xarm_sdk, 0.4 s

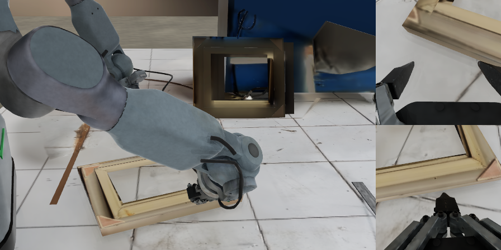R 449 -143 58, 7 68 -73, 99 -10 1, 0. L 476 252 37, 28 -57 -77, -90 -44 0, 100. Camera 115 -919 599, 34 86 -37, 93 -37 0
right.set_servo_cartesian([448.8, -143.1, 58.2, 179.4, -43.2, 84.6])
right.set_gripper_position(0)
left.set_servo_cartesian([475.8, 251.9, 36.8, 179.8, -39.7, -63.8])
left.set_gripper_position(838)

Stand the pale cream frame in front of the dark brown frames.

right.set_servo_cartesian([449.2, -141.9, 54.0, 180.0, -43.2, 84.8])
left.set_servo_cartesian([478.0, 251.6, 33.8, 180.0, -39.8, -63.9])
left.set_gripper_position(850)
